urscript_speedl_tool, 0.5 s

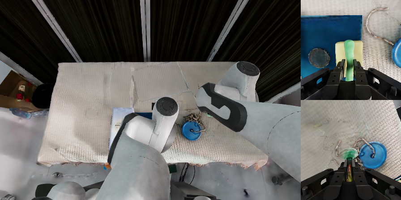R 291 746 255, -3 100 -8, -49 -8 -87, 6. L 53 798 173, 0 100 0, 100 0 -2, 16. Camera 879, 1 93 38, 100 -1 0

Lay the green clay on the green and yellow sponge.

speedl(in_tool([-0.001, 0.000, 0.001, 0.00, 0.00, 0.00]), a=5) # right
rq_move(255) # right
speedl(in_tool([0.000, -0.002, 0.001, 0.00, 0.00, 0.00]), a=5) # left
rq_move(255) # left
